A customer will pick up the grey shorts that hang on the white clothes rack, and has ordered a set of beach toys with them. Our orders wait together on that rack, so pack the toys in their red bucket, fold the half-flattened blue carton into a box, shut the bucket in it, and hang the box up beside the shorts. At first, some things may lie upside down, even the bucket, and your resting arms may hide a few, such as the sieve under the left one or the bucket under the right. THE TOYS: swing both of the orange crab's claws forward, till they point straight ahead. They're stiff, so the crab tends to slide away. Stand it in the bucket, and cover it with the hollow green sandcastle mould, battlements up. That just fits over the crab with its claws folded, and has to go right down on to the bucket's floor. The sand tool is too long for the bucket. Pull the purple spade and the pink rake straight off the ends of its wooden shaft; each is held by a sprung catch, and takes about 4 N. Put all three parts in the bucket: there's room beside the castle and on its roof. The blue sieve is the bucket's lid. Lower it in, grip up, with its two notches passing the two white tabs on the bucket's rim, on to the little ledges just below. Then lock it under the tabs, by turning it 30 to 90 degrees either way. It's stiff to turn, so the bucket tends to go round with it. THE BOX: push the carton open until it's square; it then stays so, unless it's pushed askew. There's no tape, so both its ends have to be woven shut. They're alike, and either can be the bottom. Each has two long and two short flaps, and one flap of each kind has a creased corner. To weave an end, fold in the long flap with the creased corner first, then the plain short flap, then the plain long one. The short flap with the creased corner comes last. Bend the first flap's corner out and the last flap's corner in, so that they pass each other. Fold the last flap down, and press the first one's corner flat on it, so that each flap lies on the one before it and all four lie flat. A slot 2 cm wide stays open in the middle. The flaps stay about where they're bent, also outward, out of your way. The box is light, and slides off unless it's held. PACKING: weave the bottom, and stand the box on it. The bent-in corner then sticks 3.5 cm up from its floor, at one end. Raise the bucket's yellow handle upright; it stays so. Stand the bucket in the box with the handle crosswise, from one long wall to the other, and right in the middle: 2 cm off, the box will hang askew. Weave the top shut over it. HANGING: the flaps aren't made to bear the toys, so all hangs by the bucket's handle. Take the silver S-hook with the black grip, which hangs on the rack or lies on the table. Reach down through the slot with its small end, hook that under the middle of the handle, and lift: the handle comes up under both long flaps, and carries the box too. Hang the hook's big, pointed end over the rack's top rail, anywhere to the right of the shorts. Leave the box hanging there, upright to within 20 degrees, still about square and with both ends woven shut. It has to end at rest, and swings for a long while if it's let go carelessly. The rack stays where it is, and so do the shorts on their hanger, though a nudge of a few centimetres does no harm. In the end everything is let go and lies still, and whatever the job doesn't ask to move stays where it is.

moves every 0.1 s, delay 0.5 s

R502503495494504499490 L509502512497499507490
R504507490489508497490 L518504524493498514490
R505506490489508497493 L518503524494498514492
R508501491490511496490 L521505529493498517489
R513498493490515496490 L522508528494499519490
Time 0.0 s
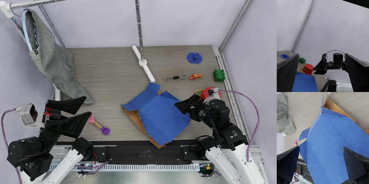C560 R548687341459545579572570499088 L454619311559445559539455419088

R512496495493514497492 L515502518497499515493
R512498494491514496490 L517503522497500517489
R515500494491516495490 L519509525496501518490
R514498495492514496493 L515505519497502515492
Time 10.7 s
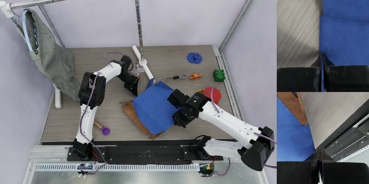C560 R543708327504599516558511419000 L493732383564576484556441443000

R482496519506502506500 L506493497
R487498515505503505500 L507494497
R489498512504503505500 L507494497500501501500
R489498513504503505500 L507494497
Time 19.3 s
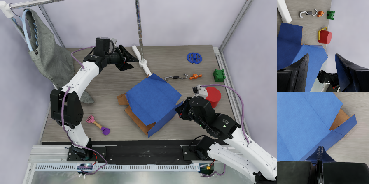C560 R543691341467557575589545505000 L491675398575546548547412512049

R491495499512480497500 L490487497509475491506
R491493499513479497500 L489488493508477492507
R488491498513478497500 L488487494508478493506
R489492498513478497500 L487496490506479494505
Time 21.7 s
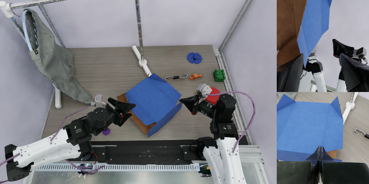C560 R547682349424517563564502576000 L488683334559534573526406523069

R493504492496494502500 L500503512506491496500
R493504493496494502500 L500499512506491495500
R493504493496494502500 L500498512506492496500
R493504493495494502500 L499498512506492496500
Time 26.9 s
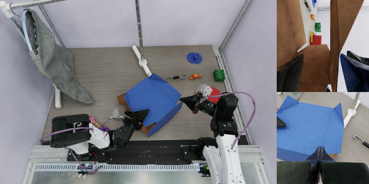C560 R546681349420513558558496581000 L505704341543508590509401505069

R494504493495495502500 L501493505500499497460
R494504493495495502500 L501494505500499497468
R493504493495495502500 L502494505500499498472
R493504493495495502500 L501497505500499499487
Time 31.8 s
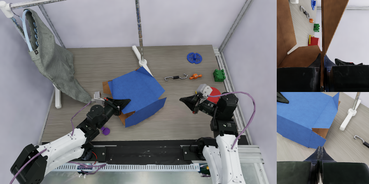C560 R546681349420513558558496581000 L481693355557514581511401510003

R494504494496495502500 L500485483516542494498
R495504494496496502500 L496494484515533495498
R494504494496495502500 L496501482513526496498
R495504494496495502500 L496505481512518497498
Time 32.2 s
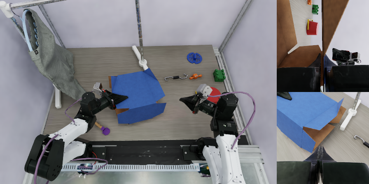C560 R546681349420513558558496581000 L479693359578515561509401513003

R495504494496495502500 L497506483510514498498
R494504494496495502500 L498503487508510498498
R494504494496496501500 L499504489506507499498
R495504494496496501500 L501505490504505499498
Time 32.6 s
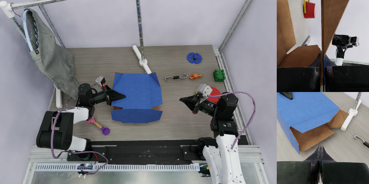C560 R546681349420513558558496581000 L476695360592509539506401509003

R495504494496496501500 L501507491502504499498
R496504495496496501500 L501508492501503498498
R496504495496496501500 L501509493
R496503495496496501500 L501510493
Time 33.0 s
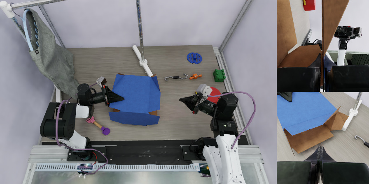C560 R546681348419513558558496582000 L475698359595506531505400503002

R495503494496496502500 L502510493
R495503494496496502500 L502509493
R495503494496496501500 L502507494498501500498
R495503494496496501500 L502507493
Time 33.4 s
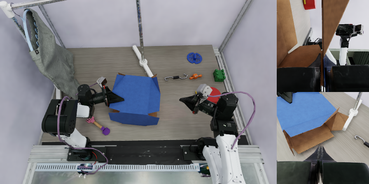C560 R546681348419513558558497582000 L475699359596504529504400500003

R495503494497496501500 L502507493
R495503494497496501500 L502507493
R496502495497496501500 L502507493
R496502495497496501500 L502507493
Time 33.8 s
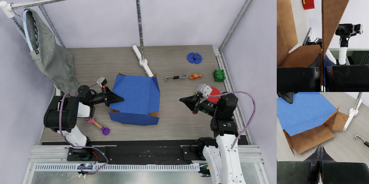C560 R546681348419514558558497582000 L475700359596502529503400500003

R496502495497496501500 L502506494
R495502494497496501500 L502506495
R495502494497496501500 L501506495
R495502495497496501500 L501506495
R496501495498496501500 L501506495
R496501495498496501500 L502506495
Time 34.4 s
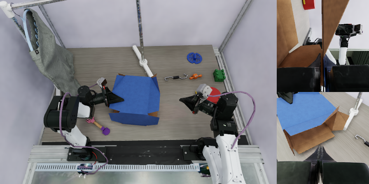C560 R546681348419514558558497582000 L475700359596503529503400500003

R496501495498496501500 L502506496
R496501495498497501500 L501506496
R496501495498497501500 L501506496
R497501496498497501500 L502506496
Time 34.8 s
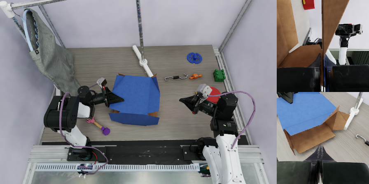C560 R546682348419514557557498582000 L475700359596502529503400500003

R497501497498497501500 L502506496
R497501497498498501500 L502506496
R497501497 L501506496
R498500497 L501506496
R498500497 L501506496
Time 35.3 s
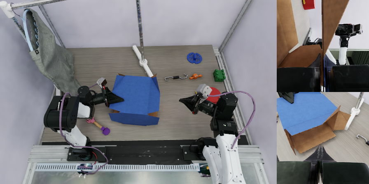C560 R546682348419514557557499582000 L475700359596502529503400500003

R498500497 L502506496
R498500497 L502505496
R498500497 L502505496
R498500497 L501506496
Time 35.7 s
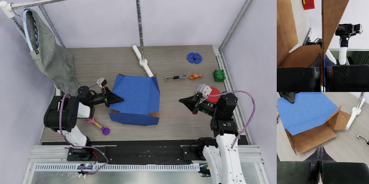C560 R546682348418514556556499583000 L475700359596502529503400500003

R498499498 L501506496
R498499498 L501506496
R498499499 L502505496
R498499499 L502505496
R493503512 L502506496
R487507525499500501500 L501505496
R487509531 L501506496
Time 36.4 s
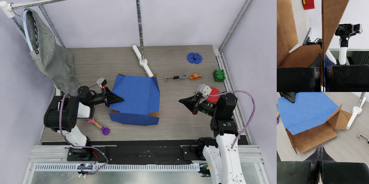C560 R546682347418515556556500583000 L475700359596502529503400500003

R486510539501497499500 L501506496
R486505543505492497500 L502506496
R489498535507491497500 L502505496
R484492536511486497500 L502505496
R481487535514481497500 L501506496
R482481527515482499500 L501506496
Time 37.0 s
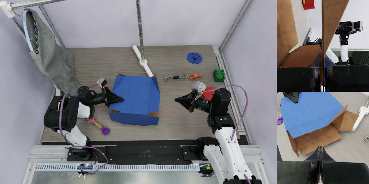C560 R541685351415517550551505586000 L475700359596502529503400500003

R479487529513479499500 L501506496
R478493527511477499500 L502505496
R481489522510480499500 L502505496
R481496524507480499500 L501506496
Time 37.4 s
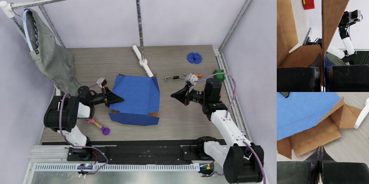C560 R537692363411522540543510590000 L475700359596502529503400500003

R482502521504480499500 L501506496
R483500518504482500500 L501506496
R483504523502489499500 L502505496
R485506521501495499500 L502505496
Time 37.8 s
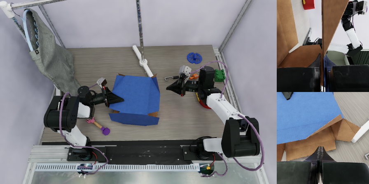C560 R532691373406522526528505596000 L475700359596502529503400500003

R484502527501498499500 L502506496
R482498518 L501506496
R481494506501501500500 L501505496
R479491497 L501506496
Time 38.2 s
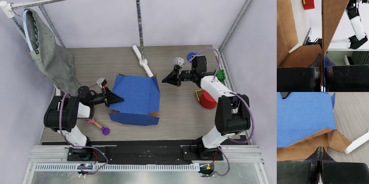C560 R527693383404523513513502599000 L475700359596502529503400500003

R480490496502502500500 L502506496
R485490496503503500500 L502506496
R488489498504503500500 L502506496
R490489498504502501500 L501505496
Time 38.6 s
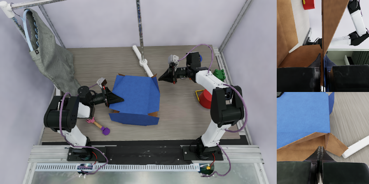C560 R523695388403524508510503599000 L475700359596502529503400500003

R488490496504501501500 L501505496
R487491494505500501500 L501506496
R485492492505499501500 L502506496
R486491492504498502500 L502506496
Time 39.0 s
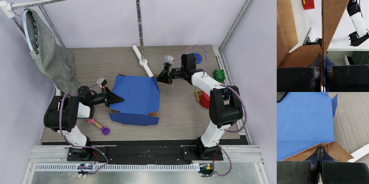C560 R517696387404525508510506599000 L475700359596502529503400500003

R487490491504496502500 L502506496
R489489490505495502500 L502505496
R489490489505494502500 L502505496
R489490489505494502500 L502506496
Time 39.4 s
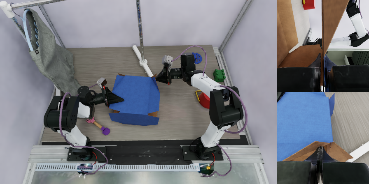C560 R516696387404526512514505599000 L475700359596502529503400500003

R489490489504494502500 L502506496
R489490489504495502500 L502505496
R489490489504495502500 L502505496
R489490489504495502500 L502506496
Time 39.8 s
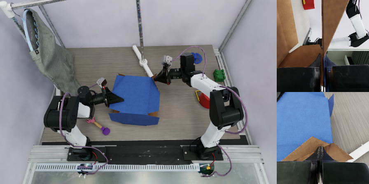C560 R516696387404526513514504599000 L475700359596502529502400500003

R489490489504494502500 L502506496
R489490489504494502500 L502506496
R502481495504493503500 L502505496
R515472500505492503500 L502506496
R527468495504493504500 L502506496
R538468490504494504500 L502506496
R541481487501498503500 L502505496
R528490473499500501500 L502505496
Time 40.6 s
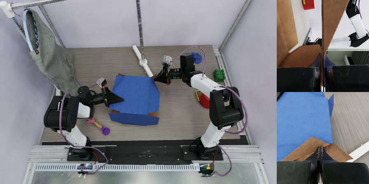C560 R516696387404526513514503599000 L475700359596502529502400500003

R513496462499501500500 L502506496
R505499461 L502506496
R502503458499501499500 L502506496
R499503462 L502506496
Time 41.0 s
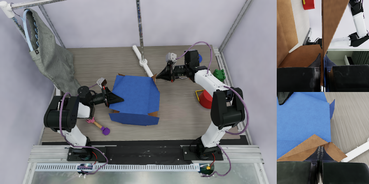C560 R521690387403524508509501600000 L475700359596502529502400500003

R499506466 L502506496
R496505466500503499500 L502506496
R493505468501504500500 L502505496
R492506474501505499500 L502505496
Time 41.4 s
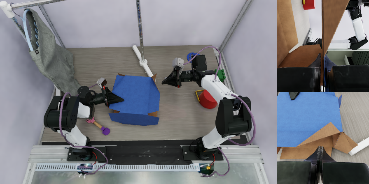C560 R527689377403524509510502600000 L475700359596502529502400500003

R481507488501505500500 L502505496
R471507504501505500500 L502506496
R468510510499505500500 L502506496
R476518503501500501500 L504505494498502501498
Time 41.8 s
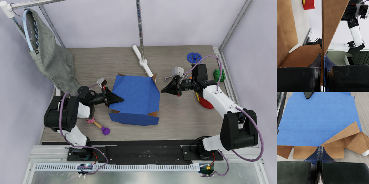C560 R525691364403524507508503600000 L475700359596502529502400500003

R485528493502494501500 L508505490498505501498
R493542486498493500500 L511504487498507501498
R497551483494493498500 L511504486498508501498
R496550488491498497500 L511504486498507501498
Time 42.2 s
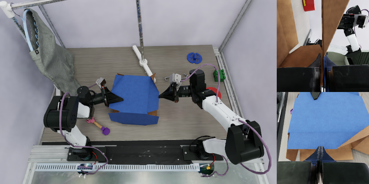C560 R521691359403523511512500599000 L473700360595502532503400500003

R497533502495504498500 L507505488497506500498
R491523508500505500500 L507504488498506500498
R488525509500505500500 L507504488498506500498
R486515512502505500500 L506504489498506500498
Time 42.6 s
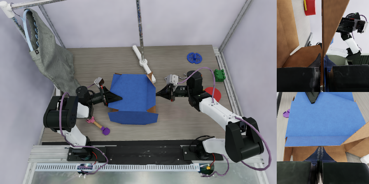C560 R517696359403521511510495599000 L472701361594503534503400500003

R486502517504505501500 L506504489498506500498
R485494518505505502500 L506504489498506500498
R485492517505505502500 L506504489498506500498
R491495514504504501500 L506504489498505500498
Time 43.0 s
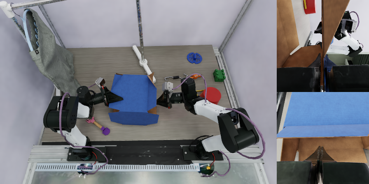C560 R515708356403524506508504600000 L473701360594503533503400500003

R496495511504502500500 L506504489498505500498
R514496508504502500500 L506504489498505500498
R529497505504501500500 L506504489498506500498
R538498500503500500500 L506504489498506501498
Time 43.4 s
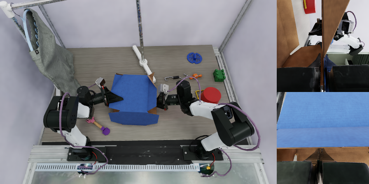C560 R510712355403524506508504600000 L473701360594503533503400500003

R547496499503499499500 L506504489498505500498
R548497495502498497500 L506504489498505500498
R541498493501497496500 L506504489498505500498
R534503484500498493500 L506504489498506500498
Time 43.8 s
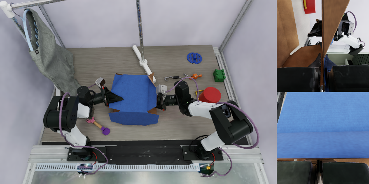C560 R509712355403524506507504600000 L473701360594503533503400500003

R527509472499499491500 L506504489498505500498
R525516466497500490500 L506504489498505500498
R517518460495501490500 L506504489498505501498
R511523455491503490500 L506504489498506501498
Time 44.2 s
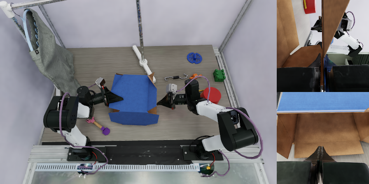C560 R522711357404525510510500600000 L473701360594503533503400500003

R505523454490504490500 L506504489498506500498
R503520454491504490500 L506504489498505500498
R502519457492504490500 L506504489498505500498
R504520462492505490500 L506504489498505500498
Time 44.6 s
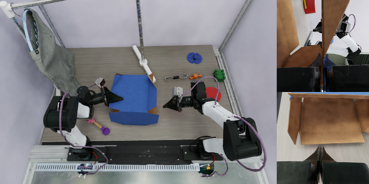C560 R529710351405531508508497600000 L473701360594503533503400500003

R491517471494506490500 L506504489498505500498
R479514480497507490500 L506504489498505500498
R479510491498508492500 L506504489498505500498
R474504509499511496500 L506504489498505500498
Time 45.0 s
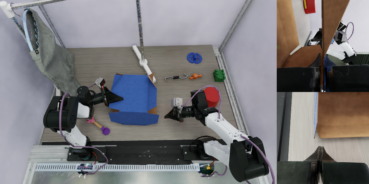C560 R530714337408538507507499600000 L473701360594503533503400500003

R470498523500514499500 L506504489498505500498
R463496525501512500500 L506504489498505500498
R471492528504506502500 L506504489498505500498
R481483538509503505500 L506504489498505500498
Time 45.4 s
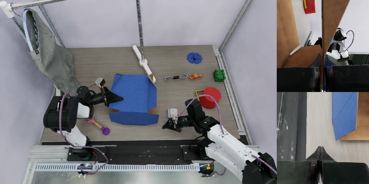C560 R525717323411545501501500600000 L473701360594503533503400500003

R492479545509503506500 L506504489498505500498
R498483543507501505500 L506504489498505500498
R496486540507499504500 L506504489498505500498
R492485539508498505500 L506504489498505500498
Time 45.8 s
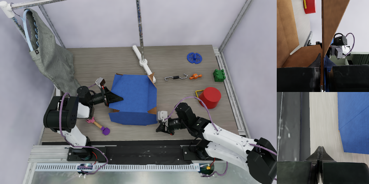C560 R517722322414551500504506600000 L473701360594503533503400500003

R487485539508498505500 L506504489498505500498
R484484541508500505500 L506504490498505500498
R483487534506503504500 L505504490498505500498
R483488528504506503500 L505504490498505500498
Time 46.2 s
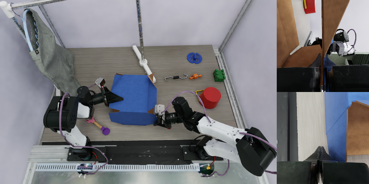C560 R515720331414550505508504600000 L473701360594503533503400500003

R483487523504506503500 L506504489498505500498
R482487522505506503500 L506504489498505500498
R486488517505503502500 L506504490498505500498
R491490512506501502500 L505504490498505500498
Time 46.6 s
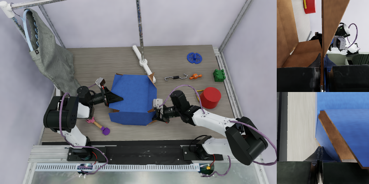C560 R513721339414550504506504600000 L473701360594503533503400500003

R508491508502501504500 L505504490498505500498
R522492504498501505500 L506504490498505500498
R523493502498501505500 L506504489498505500498
R528492504495501505500 L506504490498505500498
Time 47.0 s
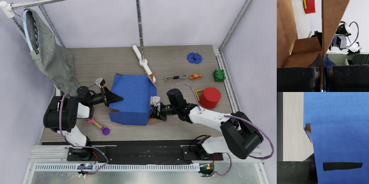C560 R510721341414550505509505599000 L473701360594503533503400500003

R526494504494500504500 L505504490498505500498
R526494507493500504500 L505504490498505500498
R518493507496500503500 L506504490498505501498
R510490508497499503500 L506504490498505500498
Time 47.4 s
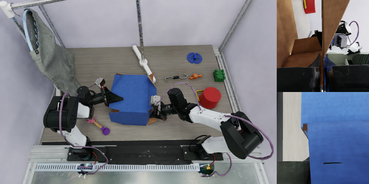C560 R512720342413548506510506599000 L473701360594503533503400500003

R507490511497499503500 L505504490498505500498
R508491514497501502500 L505504490498505500498
R509494515496502502500 L506504490498505501498
R507495511497501502500 L506504490498505500498
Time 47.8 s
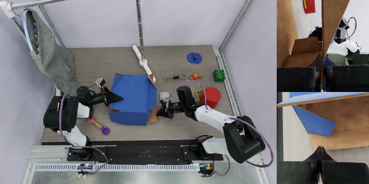C560 R520719344412546506513512598000 L473701360594503533503400500003

R507494511497501502500 L505504490498505500498
R507494512497501502500 L505504490498505500498
R507493513498502502500 L506504490498505500498
R505494510 L506504490498505500498
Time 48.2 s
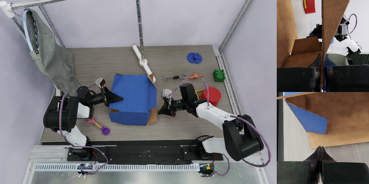C560 R522717347411545505514516598000 L473701360594503533503400500003

R504495507 L505504490498505501498
R502495505 L505504490498505500498
R502495506 L505504490498505500498
R502495506 L506504490498505500498
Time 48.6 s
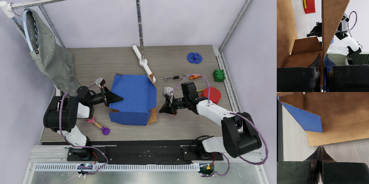C560 R524717349411545505515519597000 L473701360594503533503400500003

R502495506 L506504490498505500498
R502495506 L505504490498505501498
R502495506 L505504490498505501498
R502495506 L505504490498505500498
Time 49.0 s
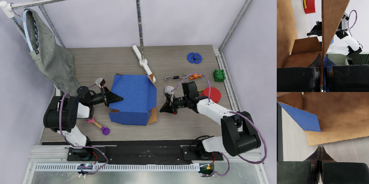C560 R525717349411545506516520597000 L473701360594503533503400500003

R502495506 L505504490498505500498
R501497503 L506504490498505500498
L506504490498505500498
L505504490498505500498
L505504490498505500498
L505504490498505500498
L503505488497501500498
L500505487497497500498
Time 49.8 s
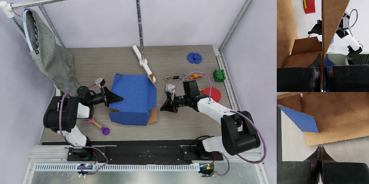C560 R525716351410543506516520597000 L473701360594503533503400500003

L500505487497497500498
L502506490497499500498
L503507494498502501498
L503507496498502501498
L503507496498502501498
L502508497
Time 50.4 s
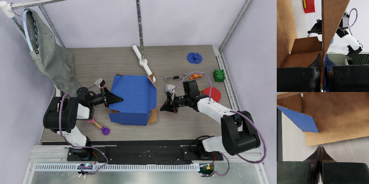C560 R525716351410543506516520597000 L473700357594502534502400500003

L502507497
L503507497
L503508497
L503507497
L502507497
R492502505494500504500 L502507497
R483504510489501508500 L503508497
R480506511482503511500 L503507497
R480505508480505512500 L502507497
R480498506480506514500 L502507497
R479496503480506514500 L502507497
